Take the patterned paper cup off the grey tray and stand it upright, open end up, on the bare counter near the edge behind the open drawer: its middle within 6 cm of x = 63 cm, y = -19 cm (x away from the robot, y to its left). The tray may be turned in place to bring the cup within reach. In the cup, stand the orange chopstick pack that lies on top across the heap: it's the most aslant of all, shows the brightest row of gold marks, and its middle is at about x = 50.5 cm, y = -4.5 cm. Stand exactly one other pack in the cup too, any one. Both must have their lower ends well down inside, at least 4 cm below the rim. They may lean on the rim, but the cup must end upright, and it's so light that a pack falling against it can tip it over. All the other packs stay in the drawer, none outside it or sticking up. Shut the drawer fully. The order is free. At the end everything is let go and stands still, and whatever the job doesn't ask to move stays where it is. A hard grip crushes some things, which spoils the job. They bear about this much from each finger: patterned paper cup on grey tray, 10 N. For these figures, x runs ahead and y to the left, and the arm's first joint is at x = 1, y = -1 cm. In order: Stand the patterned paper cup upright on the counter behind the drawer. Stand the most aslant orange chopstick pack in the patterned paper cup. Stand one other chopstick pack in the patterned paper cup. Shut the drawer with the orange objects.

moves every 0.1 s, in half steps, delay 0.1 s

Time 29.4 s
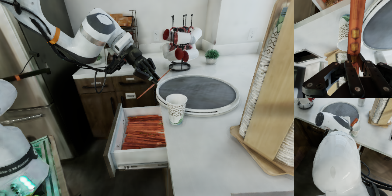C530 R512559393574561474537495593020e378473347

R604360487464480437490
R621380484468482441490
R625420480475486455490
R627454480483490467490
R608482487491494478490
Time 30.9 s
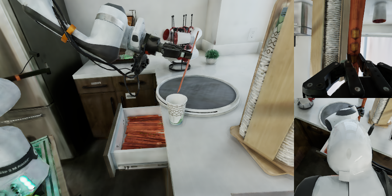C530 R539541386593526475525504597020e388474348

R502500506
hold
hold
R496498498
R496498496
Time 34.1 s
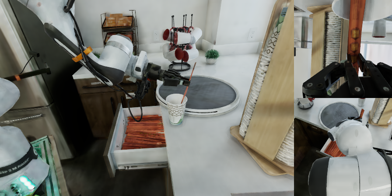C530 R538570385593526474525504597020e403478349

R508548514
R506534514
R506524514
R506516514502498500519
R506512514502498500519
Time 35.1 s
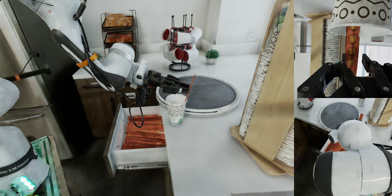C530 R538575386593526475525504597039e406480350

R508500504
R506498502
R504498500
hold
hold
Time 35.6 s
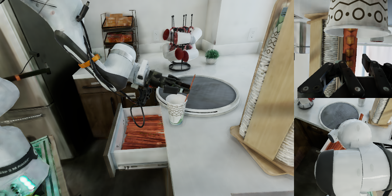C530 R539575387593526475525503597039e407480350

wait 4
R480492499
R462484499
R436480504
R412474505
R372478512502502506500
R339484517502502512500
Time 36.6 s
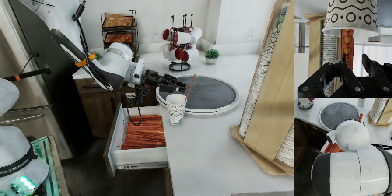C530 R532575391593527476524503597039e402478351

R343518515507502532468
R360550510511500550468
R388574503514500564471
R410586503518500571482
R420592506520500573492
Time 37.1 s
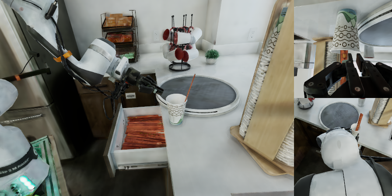C530 R508587396578559478525503597006e391475350

R424594512522498573500
R430602516522496573500
R437610522524496573500
R457636521524496571500
R475656519524496569500
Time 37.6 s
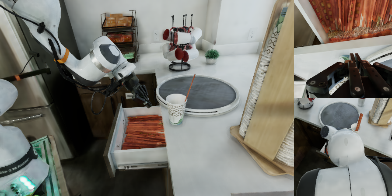C530 R495605398546588485524504597007e398477350

R500666516522498559500
R520670515521498549500
R532652513519500537500
R534634513517500531500
R532598511515500522500
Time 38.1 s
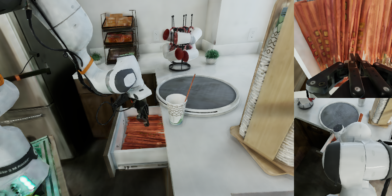C530 R493636397513599493522504597007e420487350

R528568509514500514500
R526534509512502506500
R520510511508502502500
R518496511508502498500
R514488508506502498500
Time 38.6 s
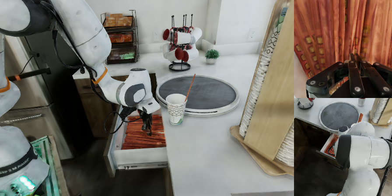C530 R494644398507600495522503597007e429494350

R512488508506502498500
R512488506506502498500
R510490504
R506492500
R502494498
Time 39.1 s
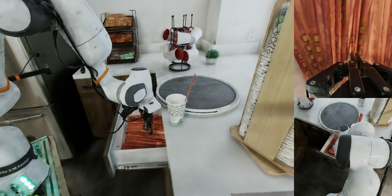C530 R496643399508600498523500597007e429494350

R500496498
R498496498
R498496498
R498496498
R498498498
R498498498
R496498498
R496498498
R496500498
R496500498
R496500498
hold
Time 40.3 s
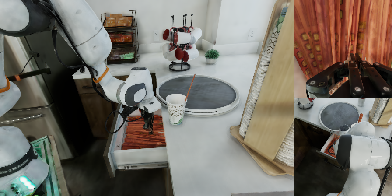C530 R496642399508600498523500597007e429494349

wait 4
R504512500
R506524502
R506532502
R506538502
R506542506
R506544508
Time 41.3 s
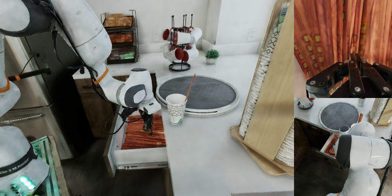C530 R495645398507600498523500597007e430495350

R504544506
R502542506
R506536506
R508528506
R510528508500500496524
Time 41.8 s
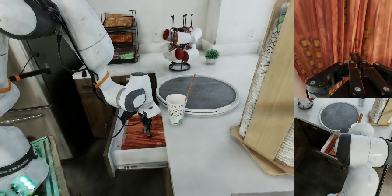C530 R494648398507600498522500597007e432497351

R514530508498500496523
R508534508498500498520
R504536506498500498511
R506532504
R510528504
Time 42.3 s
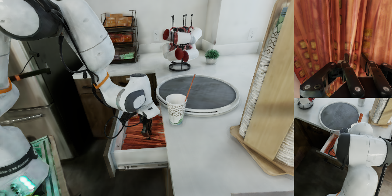C530 R493650398507600498522500598030e432497352

R510526506500500498470
R510524506500500498470
R510524508500500498473
R508524508500500498483e518520507
R506528510500500498486
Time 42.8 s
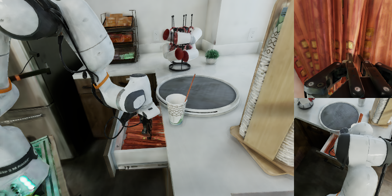C530 R494649397508600498522500598014e432497352

R506528510500500498487
R506528510500500498487
R506528510
R506528510
R506528510
R506528510
R506528510
R506528510
R506528510
R506528510
R502514508
R498502506
R498488506
R498474506
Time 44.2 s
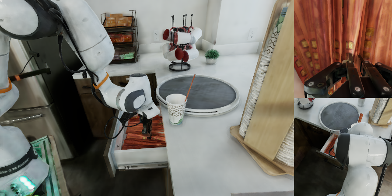C530 R494649397508600498522501598012e431496351

R502466508500502500488
R506460508500502500491
R504470502498502502493
R500482496498500502493
R496494492496500504493
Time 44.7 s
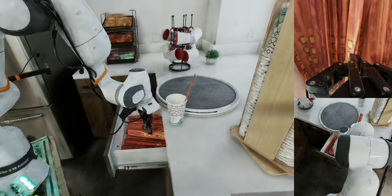C530 R495643399510600500522498597008e429494350

R494500492
R496502492
R496500494
R498500496
hold
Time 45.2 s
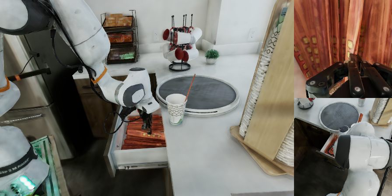C530 R494643398508600498522500597008e429493350

hold
R504498500
R506500502
R506500502
R504500502
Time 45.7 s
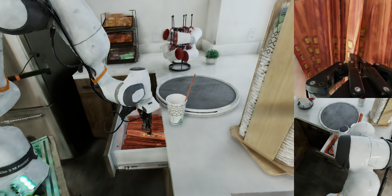C530 R494642398508600498522501597008e428493350

hold
hold
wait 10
R494494498500508500493
R488484494500516500493
R476472491500534500493
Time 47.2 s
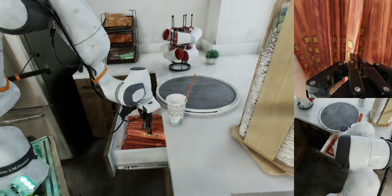C530 R494642398507600498526500597008e427492350

R464460489500550498493
R450448487498562498493
R438444484496568498493
R438446484496564496493
R444450484496558496493
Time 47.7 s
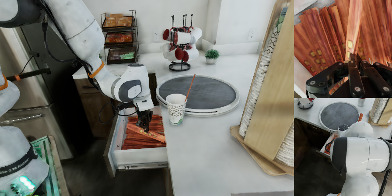C530 R489637399505600497555500583008e423489351

R454460485496546496493
R464466485496536496493
R476476485498524496493
R484482486498516496493
R488488486498510496493
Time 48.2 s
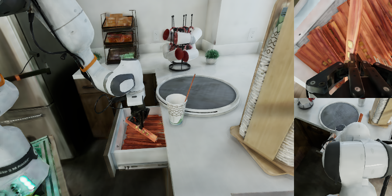C530 R484633398505600495570500571008e416485352

R490490486498508496493
R490490488498506496493
R492490490498506496493
R492490492
R496492496
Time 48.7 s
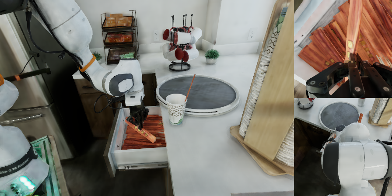C530 R483632397505600494572501569008e415484352

R498494498
hold
hold
R504504502
R504504502
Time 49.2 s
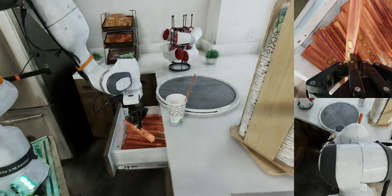C530 R482631396506600494573500569008e413483352

R504504502
R504504502
R502506502
R502506502
R502506502
R502504500
R502504500
R502504500
R502504500
R504502500
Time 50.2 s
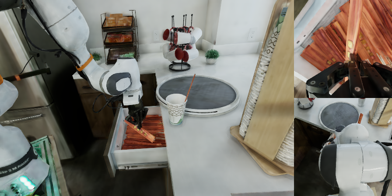C530 R482631397506600494572500569007e413483352

hold
R504500500
R504500500
R516510508
R526520515
R537530523
R541538531
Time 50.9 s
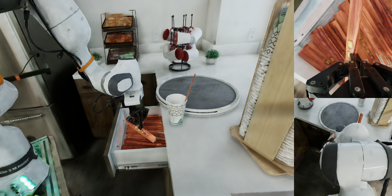C530 R485633398507600494572499570007e417486352

R535540531
R527540529
R513538520
R504534514
R500522510498502500514
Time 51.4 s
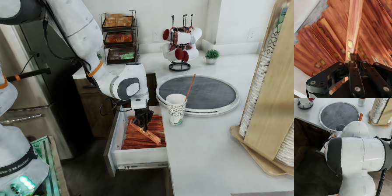C530 R489640400506600494572500570007e423490354

R500512508498502500509
R502502508498502500508
R504498506
R502498506
R500498504
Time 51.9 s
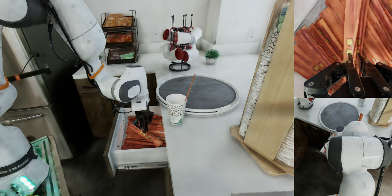C530 R489641401506600494572500569015e425491355

R498500504
hold
hold
hold
hold
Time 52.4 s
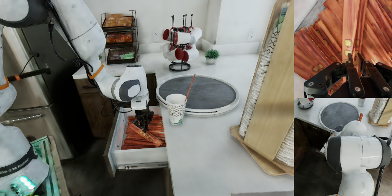C530 R489641401506600494572500569015e424491355

hold
hold
hold
hold
hold
hold
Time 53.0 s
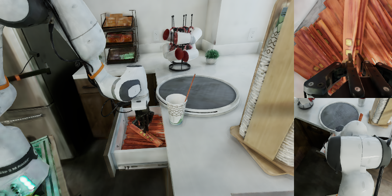C530 R489641401506600493572501569015e425491355

R494498498510498498522
R488498494518498497522
R488502490526498493519
R486508486532496493510
R490512488528496495500
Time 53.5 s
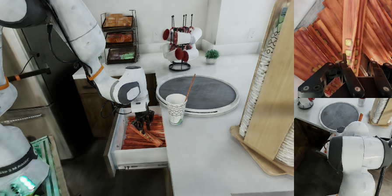C530 R489643400508600502572493569038e426492353

R496514492520496497500
R500518502514498496500
R500522510512498496500
R496526510510498496500
R496528504508498496500
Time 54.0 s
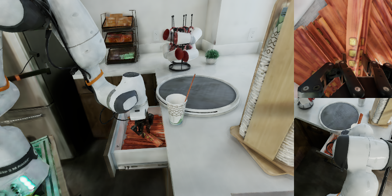C530 R489647399508599507572489568038e428493351

R498522504506498496500
R498512504506496496500
R498510502
R498508500
R498508500504498498463
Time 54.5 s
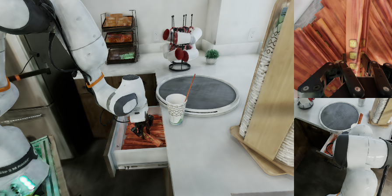C530 R489648399509599508572488568036e429494351

R498508500504498498463
R496510498504498498466
R494510496502498500476
R492510494500498500482
R492510494500498500482
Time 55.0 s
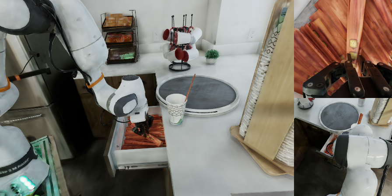C530 R489647400510599509572486568019e429494351

R492510494500498500482
R492510494
R490510494
R490510494
R490510494
R490510494
R490510494
R486492492
R482474489
R486456492
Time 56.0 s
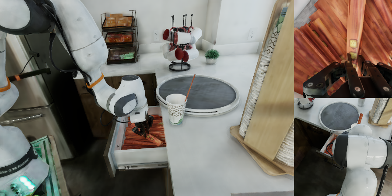C530 R489647400511599509571486569019e429494351

R490438494
R494440492
R492450488
R488464486
R484474488
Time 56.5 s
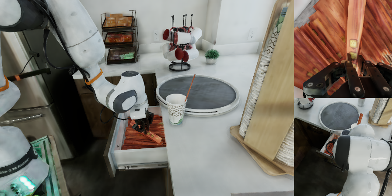C530 R490643401511599510571485569019e427492349

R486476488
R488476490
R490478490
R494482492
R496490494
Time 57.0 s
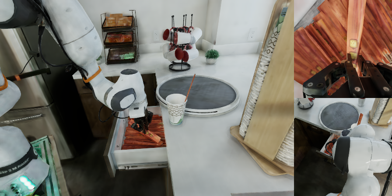C530 R488640399510599509571486569016e424490348

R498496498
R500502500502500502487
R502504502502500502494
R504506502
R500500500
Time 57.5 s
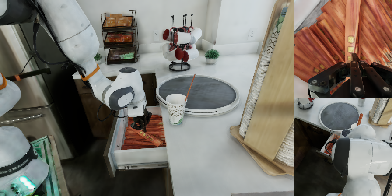C530 R488639399510599510571486569000e423489348

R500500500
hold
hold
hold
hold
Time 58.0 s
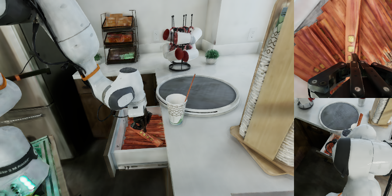C530 R488639399509599510571486569000e423489348

hold
R498514508
R496528514498498500500
R494536516
R493542518
R502542516
R510540516
R512538514504502494500
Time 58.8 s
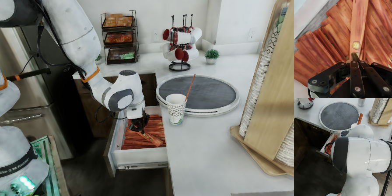C530 R484644399507599508570489570000e425491350

R512538512504502494500
R504530504504502494500
R498520496502502494500
R490512490502502494500
R484510486502502494500
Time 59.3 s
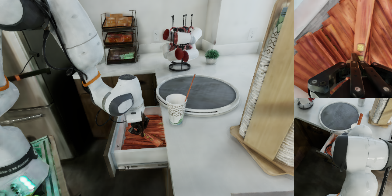C530 R483647398507599508570489570000e427492351

R478508483502502494500
R476504483502502494500
R478502485502500494500
R480500487502500494500
R486498492502502494500
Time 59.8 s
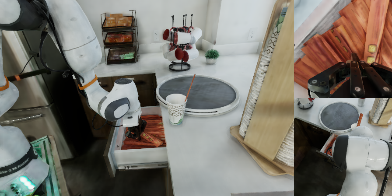C530 R479649394507599508570489570000e426492350

R492496496502502494500
R498474500502502494500
R502454502502502494500
R520448517496500502538
R533452525488500510538
